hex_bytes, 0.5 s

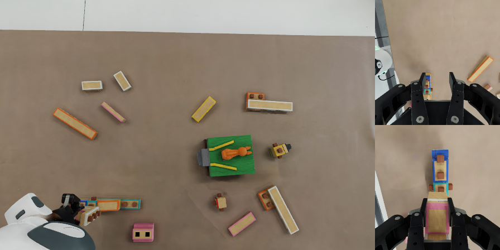R -292 722 -149, -1 100 1, 5 -1 100, 32. L -479 583 -83, 1 100 -1, 3 1 100, 47. Camera 864, 2 99 15, 100 -2 0

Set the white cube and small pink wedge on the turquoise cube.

8028038A97FD7F67F8FEE7FA7FF80180080080074C
